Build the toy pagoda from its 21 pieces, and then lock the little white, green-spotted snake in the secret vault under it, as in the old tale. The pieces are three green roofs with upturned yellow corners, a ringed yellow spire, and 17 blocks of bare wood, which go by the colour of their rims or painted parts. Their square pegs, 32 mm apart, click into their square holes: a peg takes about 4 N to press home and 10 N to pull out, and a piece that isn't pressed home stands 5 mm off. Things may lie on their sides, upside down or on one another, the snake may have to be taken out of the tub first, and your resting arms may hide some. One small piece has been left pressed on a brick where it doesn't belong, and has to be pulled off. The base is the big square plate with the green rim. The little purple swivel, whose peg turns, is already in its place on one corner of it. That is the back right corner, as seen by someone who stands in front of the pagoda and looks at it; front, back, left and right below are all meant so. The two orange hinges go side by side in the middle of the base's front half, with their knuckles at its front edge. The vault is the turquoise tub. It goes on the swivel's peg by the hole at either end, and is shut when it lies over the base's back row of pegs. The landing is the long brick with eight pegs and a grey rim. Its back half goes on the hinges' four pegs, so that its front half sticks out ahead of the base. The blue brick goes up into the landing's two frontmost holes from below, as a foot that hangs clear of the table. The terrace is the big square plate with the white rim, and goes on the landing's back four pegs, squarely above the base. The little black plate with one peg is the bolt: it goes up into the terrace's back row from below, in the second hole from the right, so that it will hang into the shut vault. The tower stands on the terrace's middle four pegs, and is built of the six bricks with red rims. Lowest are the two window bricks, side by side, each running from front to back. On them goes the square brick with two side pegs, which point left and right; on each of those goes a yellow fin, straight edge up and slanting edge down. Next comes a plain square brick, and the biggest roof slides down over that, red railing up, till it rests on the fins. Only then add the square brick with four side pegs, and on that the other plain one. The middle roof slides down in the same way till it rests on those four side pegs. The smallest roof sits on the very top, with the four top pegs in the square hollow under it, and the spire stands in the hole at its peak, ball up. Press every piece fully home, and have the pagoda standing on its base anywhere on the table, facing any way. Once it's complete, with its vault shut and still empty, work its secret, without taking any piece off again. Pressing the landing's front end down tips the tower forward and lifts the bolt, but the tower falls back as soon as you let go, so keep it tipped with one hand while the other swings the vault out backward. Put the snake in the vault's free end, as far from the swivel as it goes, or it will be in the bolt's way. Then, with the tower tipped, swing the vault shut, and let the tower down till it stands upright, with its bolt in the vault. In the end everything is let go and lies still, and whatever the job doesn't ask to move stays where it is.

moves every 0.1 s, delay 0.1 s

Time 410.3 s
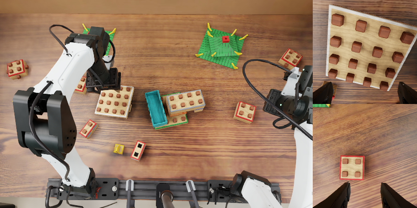C569 R591668314515587546594501467031 L459686334508599490599494514066

L494481501503471502500
L493480501503471502500
L493481502504472502500
L493481502504472502500
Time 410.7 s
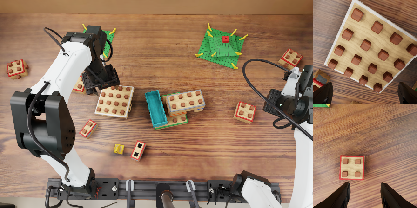C569 R591668314515587546594501467031 L457685335508599490591497542066

L493481501504472502500
L493481501504472502500
L493481501504472502500
L493481500503471502500
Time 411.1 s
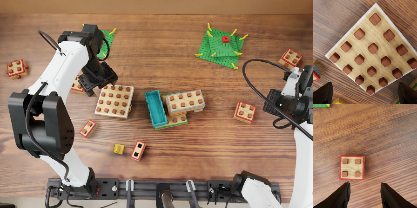C569 R591668314515587546594501467031 L454684336508599491576500565066

L493481500503471502500
L493481501504471502500
L493481500504472503500
L493481500504472503500
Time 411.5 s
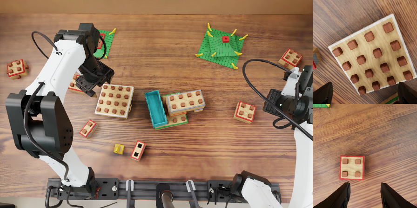C569 R591668314515587546594501467031 L451683336508599491554504584066

L493481500504472503500
L493487501504473502500
L494494502504474502500
L496499502504482502500
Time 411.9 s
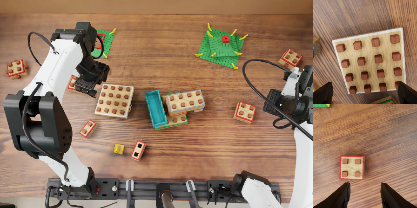C569 R591668314515587546594501467031 L449682337507599492529506596066

L498503500503489502500
L499506496501495501500
L499508494
L499508493
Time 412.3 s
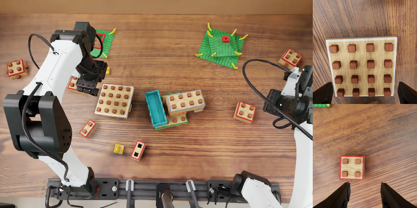C569 R591668314515587546594501467031 L448683339507600496517503598066

L500509493
L500510493
L500509493
L500507493
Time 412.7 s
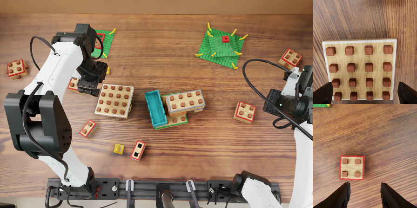C569 R591668314515587546594501467031 L448685340507600497516502599066

L500506492
L500505493
L500505492
L500505492
L500505492
L500505492
L500505492
L500503495
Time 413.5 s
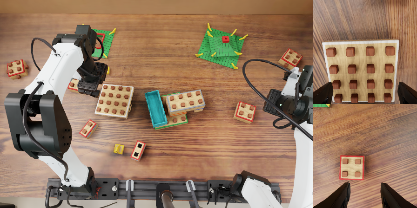C569 R591668314515587546594501467031 L448686339507600496516503599066

L500500498
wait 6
L501498500
L501498500
hold
L500498500
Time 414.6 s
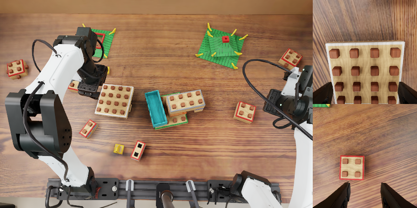C569 R591668314515587546594501467031 L447687338507600495516504599066

L500498500
L500498500
L500498500
L500498500
L500498501
L500498500
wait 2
L497508500501499501500
L494517500502497501500
L494524498501497500500
L494524497500497500500
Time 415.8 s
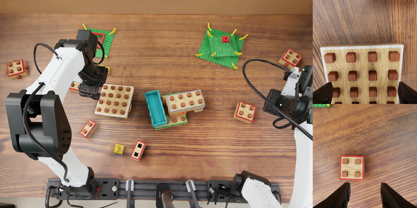C569 R591668314515587546594501467031 L447691338506600498516501599066

L494520497499497500500
L496518497
L497517498
L498516498
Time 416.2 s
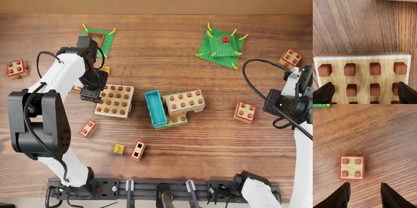C569 R591668314515587546594501467031 L446696338506600500515499599066

L498516498497498500500
L498515497497498500500
L498516497496498500500
L498517496496499500500
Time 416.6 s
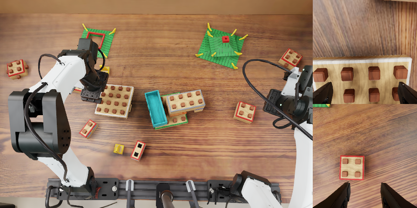C569 R591668314515587546594501467031 L446698338506600502514498599066

L498518497496499500500
L498517496495499500500
L498514496495499500500
L498512497496499500500
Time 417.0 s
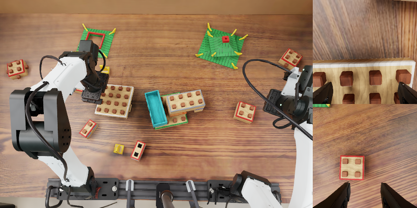C569 R591668314515587546594501467031 L446700338506600501514498599066

L498511497496499500500
L498511497496499500500
L498511497496499500500
L498511497496499500500
L498511497496499500500
L498509497497499500500
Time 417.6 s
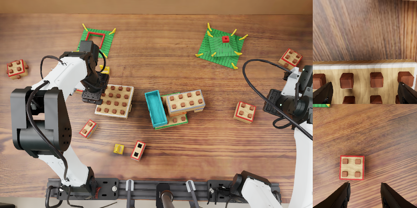C569 R591668314515587546594501467031 L446701338506600500514499599066

L498504499
L499502500
hold
hold
L499501500500499500460
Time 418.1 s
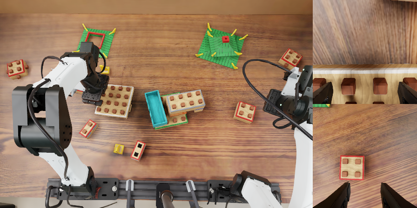C569 R591668314515587546594501467031 L446703338506600498514501599066

L499501500500499500460
L500501499499500500460
L500501500500500500460
L500501500500500500460
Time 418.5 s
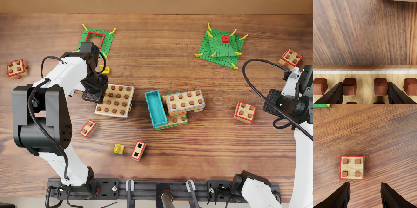C569 R591668314515587546594501467031 L446703338506600498514501599045

L500501500500500500460
L500486500
L500472500
L505457506501505500490
L510445518505511500490
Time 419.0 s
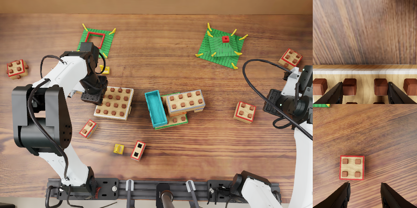C569 R591668314515587546594501467031 L445701334505600492514507599045

L518446528509519500490
L524454527510525500490
L528462522508529500490
L528465518506530501490
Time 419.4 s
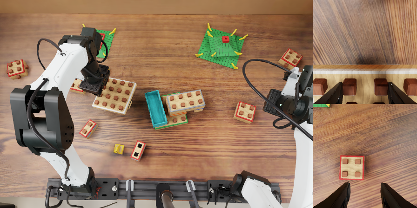C569 R591668314515587546594501467031 L450688339504600494528504596045

L528468517505531501490
L528470516504531501490
L529471513503531501490
L529470512504531501490
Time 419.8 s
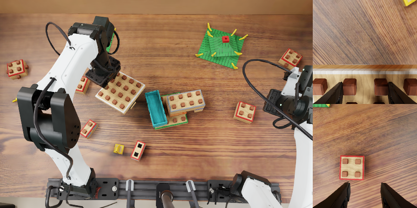C569 R591668314515587546594501467031 L458680342501600495554504584045

L530471510504531501490
L530472509504531501490
L530478508504531501490
L530483507503531501490
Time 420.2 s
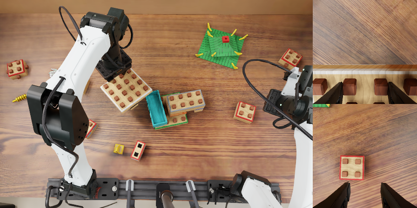C569 R591668314515587546594501467031 L468674343498600496575504565045

L530487504503531501490
L530489504503531501490
L531489503503531501490
L531489503503532501490
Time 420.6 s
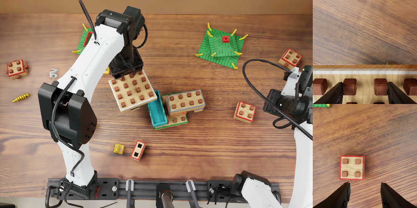C569 R591668314515587546594501467031 L477673343496600497591505541045

L531489501502532501490
L531489500502531501490
L531490499502531501490
L532490499502531501490
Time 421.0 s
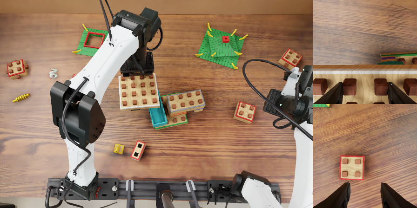C569 R591668314515587546594501467031 L486672341493600498599507513045

L532490497502531501490
L532490497503531501490
L531490495502531501490
L531489495502531501490
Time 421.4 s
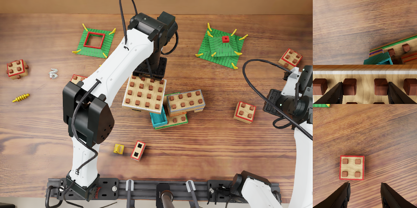C569 R591668314515587546594501467031 L495672339491600500598509485045

L532490494502531501490
L532490493502531502490
L532490492502532502490
L532491492502532501490
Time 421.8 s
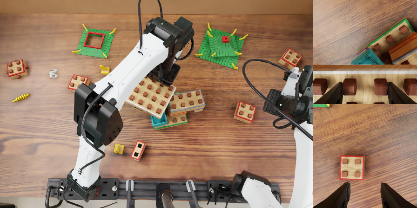C569 R591668314515587546594501467031 L504672335489599503590511457045

L531491491502531501490
L530491490502531502490
L530490488502531502490
L531491487502531502490
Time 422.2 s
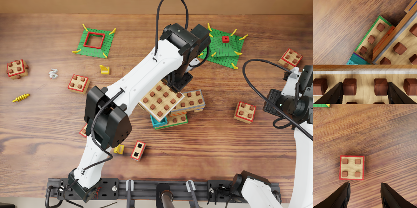C569 R591668314515587546594501467031 L512673331488599506573513433045

L530491487502531502490
L530491486502531502490
L528491486502530502490
L525491487502527501490
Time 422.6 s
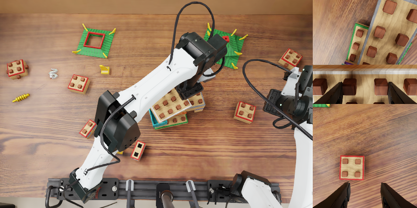C569 R591668314515587546594501467031 L520673325487599509551514415045

L521491489502523501490
L514495493502517500490
L510498495502512500490
L506501495502509500490
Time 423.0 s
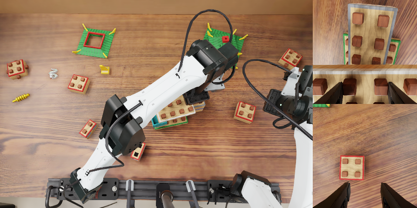C569 R591668314515587546594501467031 L525673321488599512533515407045

L503502493501507500490
L503500492501507500490
L503494493502506498490
L504490493502506497490
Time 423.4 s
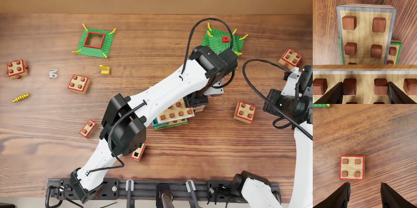C569 R591668314515587546594501467031 L525679321486598511529515405045

L503485494503505497490
L503482494503505497490
L503482494502504497490
L503482494502504497490
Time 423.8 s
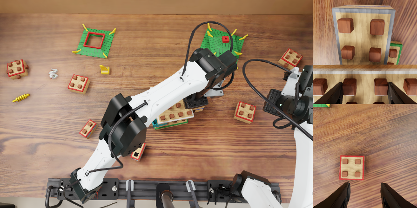C569 R591668314515587546594501467031 L525680321486598511528515405045

L504482494502504497490
L504482495502504497490
L504482495502504497490
L504482495502504496490
L504482495503504496490
L504482495502504497490
L503482494502504497490
L504482495502504497490
L504482495502503497490
L505482495502503496490
L505482495503503496490
L504482495502503497490
L503482494502503497490
L505482495502503496490
L504483495502503497490
L504482495502504497490
L504482495502503496490
L505482495502503496490
L504482495502503497490
L504482495502503497490
L505482495502503496490
L505482495503503496490
L504482495502503496490
L503482494502503497490
L504482494502503497490
L504482495502503497490
L504482495502503496490
L504482495502503496490
L504482495502503497490
L504482495502503497490
L504482496502503496490
L505482496503503496490
L505482495502503496490
L503482495502503497490
L504482495502503497490
L504482496502503496490
L504482496503503496490
L504482495502503496490
L503482495502503497490
L504482495502503497490
L504482495502503497490
L504482496503503496490
L505482496503503496490
L504482495502503497490
L503482495502503497490
L504482495502503496490
L503484497503503496490
L501486498504503496490
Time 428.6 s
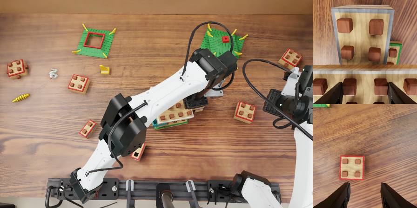C569 R591668314515587546594501467031 L525680320486598512527515405045

L499488499504504497490
L498491500503503498490
L498493500503503498490
L499494499502503499490
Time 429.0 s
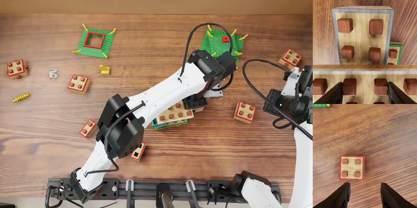C569 R591668314515587546594501467031 L525680320488598513527516405045

L499493498502503499490
L499493499502503500490
L499494499501503500490
L499493499501503500490
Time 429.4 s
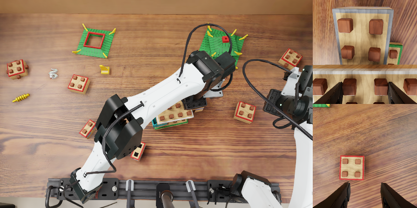C569 R591668314515587546594501467031 L525680320488598514527516405045

L499493499501503500490
L499493499502503500490
L499493499502503500490
L499493499501503500490
L499493499501503500490
L499493499502503500490
L499493499502503500490
L499494499501503500490
L499494499501503500490
L499493499501503500490
L499493499501503500490
L499493499502503500490
L499493499502503500490
L499493499501503500490
L499493499501503500490
L499493499502503500490
L499493499502503500490
L499493499
L499493499
L499494499
L499493499
L497495500
L496496502502502500490
L494498504
